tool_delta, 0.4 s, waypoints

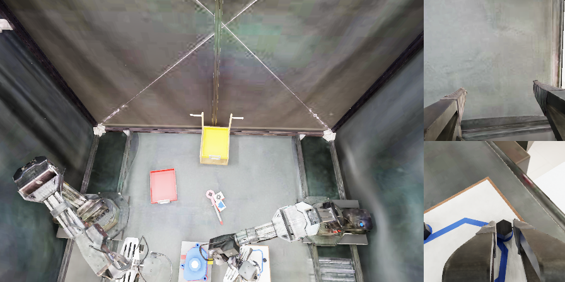R 173 1056 -55, 72 53 -45, -53 1 -85, 12. L -231 938 -9, 19 98 -1, -5 0 -100, 57. Camera 1135, 1 90 44, 100 -1 0

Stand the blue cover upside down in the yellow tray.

R502500499500500500512 L499500499501501499501
